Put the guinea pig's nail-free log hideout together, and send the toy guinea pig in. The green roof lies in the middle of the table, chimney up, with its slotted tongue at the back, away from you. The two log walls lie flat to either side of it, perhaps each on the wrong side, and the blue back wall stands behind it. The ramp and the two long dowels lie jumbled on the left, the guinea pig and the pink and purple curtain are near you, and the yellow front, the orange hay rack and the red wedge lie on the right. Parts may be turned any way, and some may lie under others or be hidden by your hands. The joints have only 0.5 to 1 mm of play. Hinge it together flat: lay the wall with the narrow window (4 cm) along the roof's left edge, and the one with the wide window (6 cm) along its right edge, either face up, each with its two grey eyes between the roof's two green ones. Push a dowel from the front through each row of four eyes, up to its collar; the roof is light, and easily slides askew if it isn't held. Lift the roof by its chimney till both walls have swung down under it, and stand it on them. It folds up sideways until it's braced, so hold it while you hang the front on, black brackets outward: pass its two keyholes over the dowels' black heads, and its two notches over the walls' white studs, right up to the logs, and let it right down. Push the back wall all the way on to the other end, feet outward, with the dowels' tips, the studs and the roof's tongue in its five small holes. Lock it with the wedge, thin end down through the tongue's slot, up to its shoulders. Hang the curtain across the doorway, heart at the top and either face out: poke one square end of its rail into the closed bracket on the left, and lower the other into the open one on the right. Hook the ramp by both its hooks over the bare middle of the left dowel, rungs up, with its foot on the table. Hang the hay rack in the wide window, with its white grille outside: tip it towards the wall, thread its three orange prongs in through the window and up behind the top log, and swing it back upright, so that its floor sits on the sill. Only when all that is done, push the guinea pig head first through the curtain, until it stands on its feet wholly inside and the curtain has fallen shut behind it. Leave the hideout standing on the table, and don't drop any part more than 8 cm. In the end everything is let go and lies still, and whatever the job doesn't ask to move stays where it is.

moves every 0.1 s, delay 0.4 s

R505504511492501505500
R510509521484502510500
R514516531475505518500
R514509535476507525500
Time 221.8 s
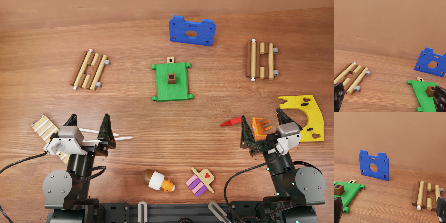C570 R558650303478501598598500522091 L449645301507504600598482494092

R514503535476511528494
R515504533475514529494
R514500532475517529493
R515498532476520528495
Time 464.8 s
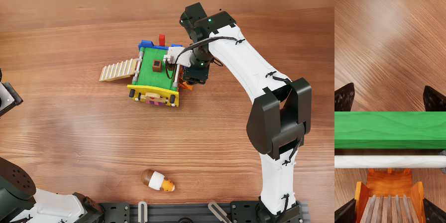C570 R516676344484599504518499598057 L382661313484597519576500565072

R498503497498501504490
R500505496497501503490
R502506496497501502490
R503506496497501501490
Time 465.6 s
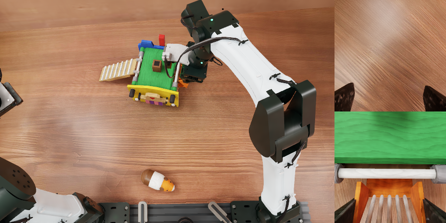C570 R513673345476597506517498599057 L382661313484597519576500565072

R502503499
R502502500
R501502500
hold
hold
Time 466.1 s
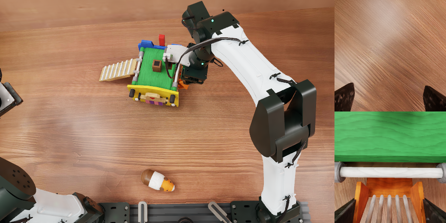C570 R513674344475597505517500599057 L382661313484597519576500565072

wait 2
R499501500
R499500500
R498500500501500501490
R496499500
R496499499
R496497499
R496497500
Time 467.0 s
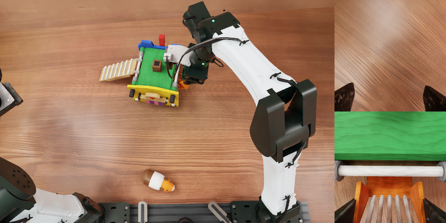C570 R513674344475597505517500598057 L382661313484597519576500565072

R496497500
R497497500
R497497500
R497497500
R497497501
R498497501
R498497501
R498497501
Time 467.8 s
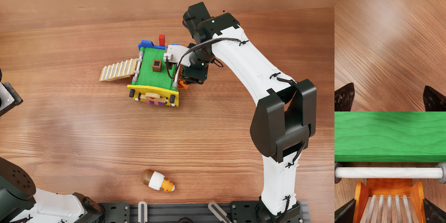C570 R513674344475597505518499598057 L382661313484597519576500565072

R498497501
R499498501
hold
hold
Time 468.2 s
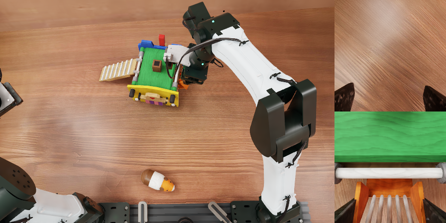C570 R513674344474597505518500598057 L382661313484597519576500565072

hold
R501502499500500499490
R502504499499500497490
R502504499499500497490
R502504500500500497490
R502506501
R502506500
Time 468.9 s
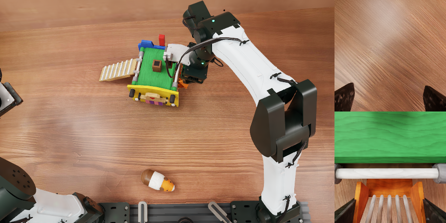C570 R513674344474596505518500598057 L382661313484597519576500565072

R502505500
R503503499500500499490
R502503500500501500490
R502502501501501501490
R501502501
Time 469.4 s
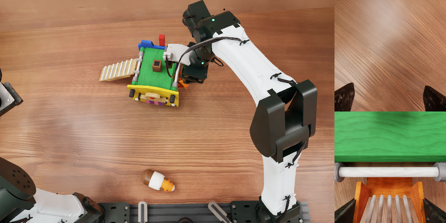C570 R513673344475597505518499598057 L382661313484597519576500565072

R501502499499500502490
R502503498
R502502498
R501502498
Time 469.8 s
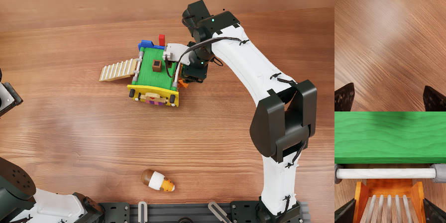C570 R513673345475597506518499598057 L382661313484597519576500565072

R501502498
R501503497
R500502497
R500501498
hold
R503500500
R503500500
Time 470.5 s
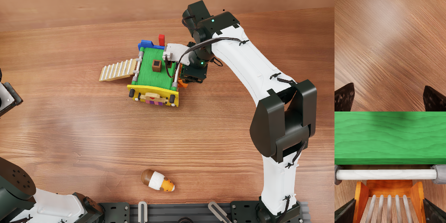C570 R512673344473596506518499598057 L382661313484597519576500565072

R503500500
R502501500
hold
hold
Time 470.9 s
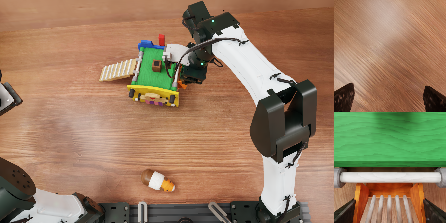C570 R512673344472596505518500598057 L382661313484597519576500565072

hold
R501501501
hold
R501500501
R500499501501500500490
hold
R500499501501500502490
R499498501
R499497500501500503490
R499497500501500504490
R498498500500500505490
R498499499500500506490
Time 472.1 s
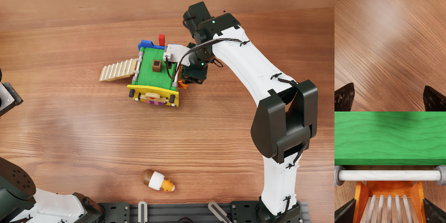C570 R513674344472596506518499598057 L382661313484597519576500565072

R497499499500499507490
R497498499500499507490
R496498499500499507490
R496498498500499506490
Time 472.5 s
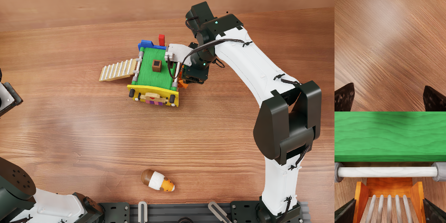C570 R513673344470595507518498598057 L382661313484597519576500565072

R495497498500499505490
R495497498500499504490
R495497498500499503490
R495497498499499503490
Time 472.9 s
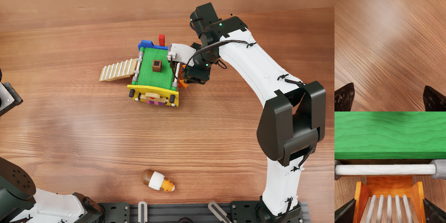C570 R514674345466594508519499598057 L382661313484597519576500565072

R495497498499499503490
R495497499500499503490
R496497499
R496497499
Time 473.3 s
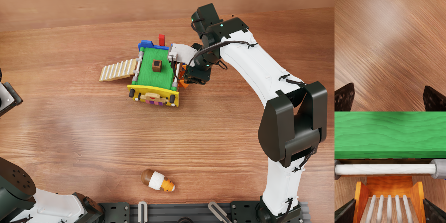C570 R514674345465593508519498598057 L382661313484597519576500565072

R496497499
R497497500
R498497500
R498497500
R498497500
